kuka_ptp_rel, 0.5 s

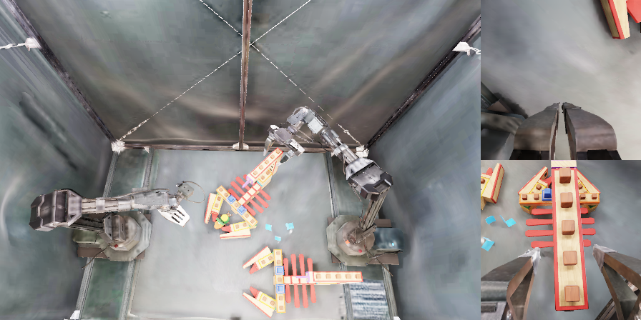R joints -57 16 -12 46 96 -102, 260 -116 253, -51 51 -69, 70 71 0, 56. L joints 15 -20 45 1 65 -42, 54 263 107, -1 1 -100, -56 -83 0, 2. Camera -220 17 1235, 43 -1 -90, 2 -100 2

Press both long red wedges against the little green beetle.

R: PTP_REL {A1 0.74, A2 -5.72, A3 -2.38, A4 -0.06, A5 7.56, A6 0.60}
R: GRIP(55.8)
L: GRIP(2.9)
